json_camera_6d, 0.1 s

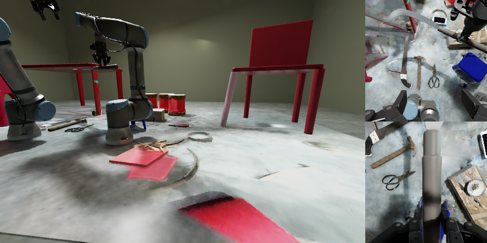R -622 -423 1252, -2 98 22, 56 -17 81, 32. L -811 -627 993, 4 83 56, 99 2 -11, 88. Camera 312, 1 -98 -21
{"right": {"position": [-0.622, -0.423, 1.252], "rotation": [-0.829, -0.140, 0.541, 0.558, -0.171, 0.812], "gripper": 0.032}, "left": {"position": [-0.811, -0.627, 0.993], "rotation": [0.104, -0.564, 0.819, 0.994, 0.025, -0.109], "gripper": 0.088}}

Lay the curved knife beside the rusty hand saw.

{"right": {"position": [-0.747, -0.375, 1.296], "rotation": [-0.726, -0.175, 0.665, 0.687, -0.136, 0.714], "gripper": 0.000}, "left": {"position": [-0.811, -0.627, 0.993], "rotation": [0.104, -0.564, 0.819, 0.994, 0.024, -0.109], "gripper": 0.088}}
